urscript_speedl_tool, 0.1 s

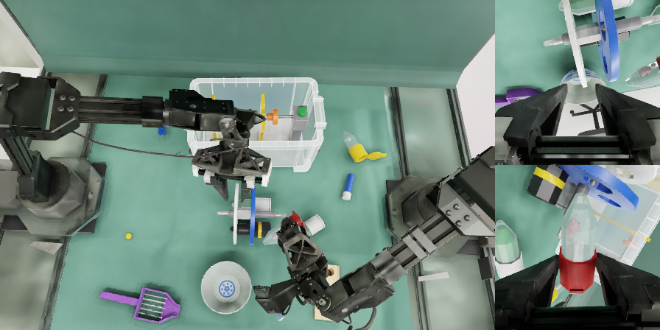R 103 799 198, -25 57 78, -47 -78 42, 37. L -17 752 262, 5 93 -35, 97 -12 -19, 28. Camera 924, 1 92 40, 100 -1 0

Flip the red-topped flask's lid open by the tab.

speedl(in_tool([0.003, 0.039, -0.035, -0.35, 0.36, -0.89]), a=5) # right
rq_move(253) # right
speedl(in_tool([-0.059, 0.021, -0.033, -0.47, 0.47, 1.21]), a=5) # left
rq_move(158) # left
